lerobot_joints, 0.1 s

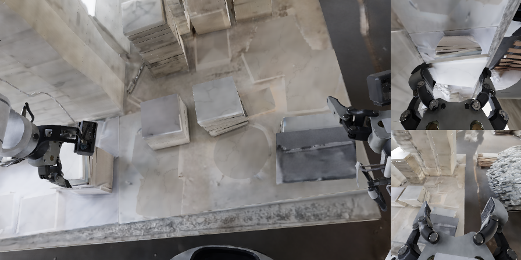R joints -87 -75 121 -128 -48 -25 60, 452 -343 241, 93 26 -27, 27 -96 -1, 120. L joints 132 39 -121 -116 7 -29 -51, 344 274 128, 0 0 -100, -99 -13 0, 108. Camera 193 -213 732, 34 28 -90, 9 -96 -26
{"right_j1.pos": -87.5, "right_j2.pos": -75.1, "right_j3.pos": 121.4, "right_j4.pos": -128.3, "right_j5.pos": -47.9, "right_j6.pos": -25.4, "right_j7.pos": 60.3, "right_grip.pos": 100, "left_j1.pos": 131.7, "left_j2.pos": 39.0, "left_j3.pos": -121.4, "left_j4.pos": -115.8, "left_j5.pos": 7.4, "left_j6.pos": -29.0, "left_j7.pos": -50.7, "left_grip.pos": 90}

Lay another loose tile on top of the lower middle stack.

{"right_j1.pos": -87.5, "right_j2.pos": -75.1, "right_j3.pos": 121.4, "right_j4.pos": -128.3, "right_j5.pos": -47.9, "right_j6.pos": -25.4, "right_j7.pos": 60.3, "right_grip.pos": 100, "left_j1.pos": 135.2, "left_j2.pos": 46.0, "left_j3.pos": -125.2, "left_j4.pos": -111.2, "left_j5.pos": 2.5, "left_j6.pos": -27.1, "left_j7.pos": -50.3, "left_grip.pos": 66}
